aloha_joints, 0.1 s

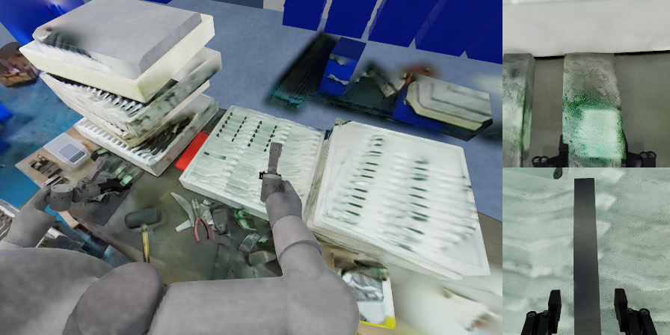R joints 58 83 -88 -92 99 17 -15, 479 -490 121, 65 -8 -75, -12 -99 0, 46. L joints -3 24 16 -92 -10 41 -19, 484 186 21, 63 -32 -71, -47 -88 -2, 40. Camera 30 -406 888, 53 0 -85, 1 -100 1
[-0.045, 0.426, 0.281, -1.606, -0.178, 0.710, -0.323, 0.57, 1.010, 1.452, -1.541, -1.603, 1.728, 0.299, -0.266, 0.66]

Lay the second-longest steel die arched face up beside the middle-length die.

[-0.048, 0.423, 0.285, -1.601, -0.177, 0.704, -0.320, 0.75, 1.008, 1.444, -1.543, -1.597, 1.730, 0.303, -0.268, 0.03]
